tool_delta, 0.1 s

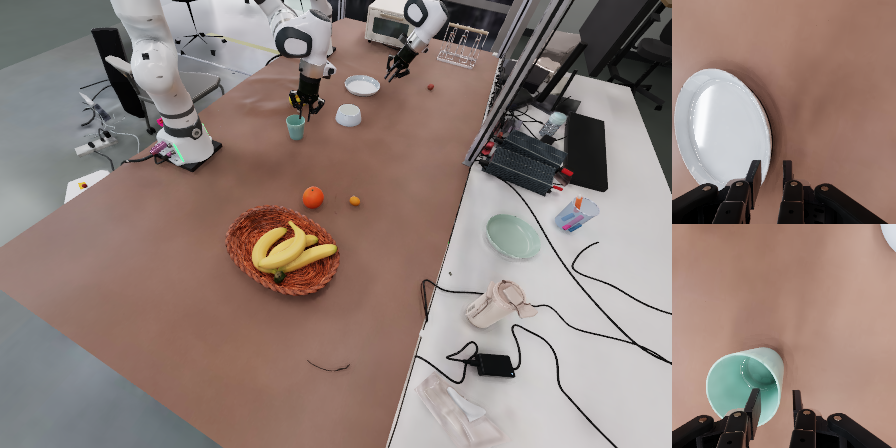R -86 663 1005, -15 99 2, 98 15 -15, 30. L 309 694 1422, -47 88 7, 87 47 -13, 22. Camera 768, 5 81 58, 100 -6 0

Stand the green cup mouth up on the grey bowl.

R502502525500500500499 L500500500
